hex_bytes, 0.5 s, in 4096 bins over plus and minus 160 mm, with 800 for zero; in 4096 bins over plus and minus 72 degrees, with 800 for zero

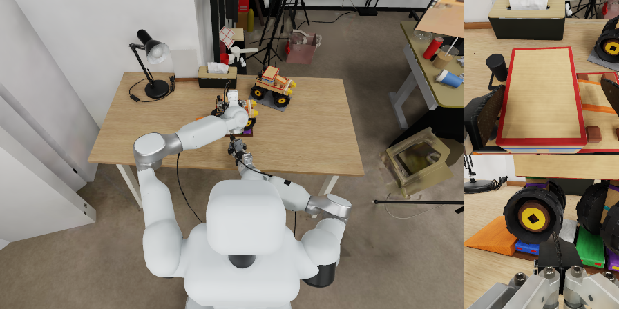R -12 1083 826, -30 17 94, 95 0 30, 0. L -12 972 948, -8 57 82, 100 0 10, 85. Camera 1177, 0 84 55, 100 1 0

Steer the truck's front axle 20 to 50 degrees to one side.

800800800800800800FFF7F87F0738800800800276
